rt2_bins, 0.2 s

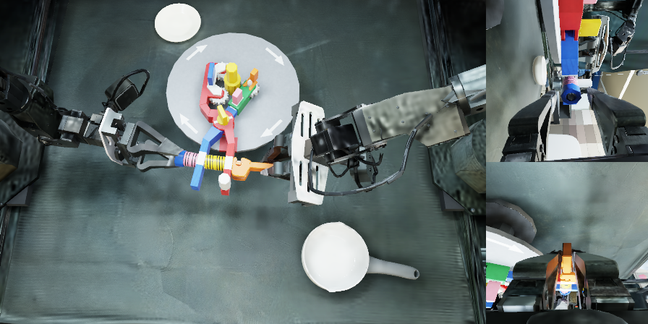R -49 -56 126, 4 50 -87, -100 7 0, 10. L -32 91 126, -18 -98 -1, 4 -2 100, 38. Camera -263 -23 776, 33 1 -95, 2 -100 0

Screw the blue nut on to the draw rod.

0 128 128 128 128 128 128 255 129 128 128 133 155 129 104
